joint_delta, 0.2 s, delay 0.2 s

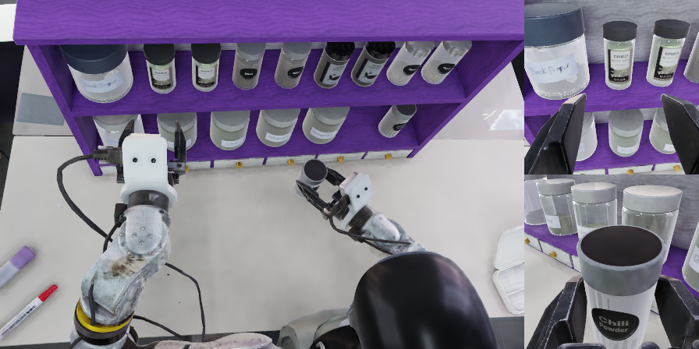R joints -12 -31 22 -31 30 27 0, 312 -23 124, 78 60 -18, 61 -79 0, 43. L joints -22 70 38 -29 -103 63 35, 320 236 315, 99 -8 -14, -8 -100 0, 53. Camera 13 201 859, 38 -17 -91, -12 -98 13

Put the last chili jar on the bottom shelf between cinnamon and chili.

R475466400529560530505457 L500500500500500500500501
